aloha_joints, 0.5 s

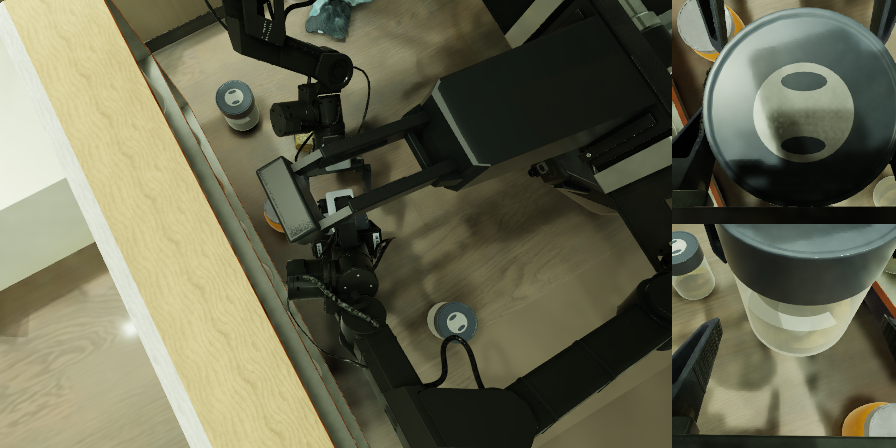R joints 38 91 -30 -71 22 -63, 295 -39 264, 29 87 -41, 95 -32 0, 100. L joints -62 92 -85 19 24 83, 312 10 291, -17 -53 -83, -95 31 0, 87. Camera 382 118 1055, -8 -16 -98, -89 46 0
[-1.085, 1.599, -1.478, 0.331, 0.415, 1.454, 0.86, 0.667, 1.581, -0.530, -1.236, 0.387, -1.091, 0.99]

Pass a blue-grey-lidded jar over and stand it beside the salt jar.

[-1.085, 1.599, -1.478, 0.331, 0.415, 1.454, 0.65, 0.723, 1.689, -0.704, -1.163, 0.339, -1.113, 1.00]
